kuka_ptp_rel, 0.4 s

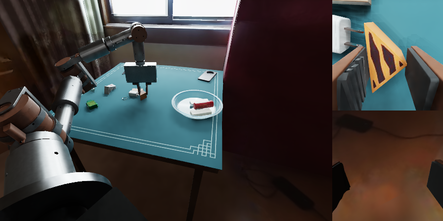R joints -102 78 112 -98 24 45 -11, 652 -465 -364, 73 -1 -69, 1 -100 3, 72. L joints -12 22 -7 -89 -96 108 -75, 593 601 39, 0 0 -100, 65 -76 0, 30. Torso joints 155. Base. Head 41 37. Camera 133 49 439, 61 53 -59, 65 -76 -1

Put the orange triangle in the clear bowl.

L: PTP_REL {A1 -0.88, A2 0.23, A3 -0.10, A4 0.64, A5 -0.13, A6 1.33, A7 0.00}
L: GRIP(23.3)
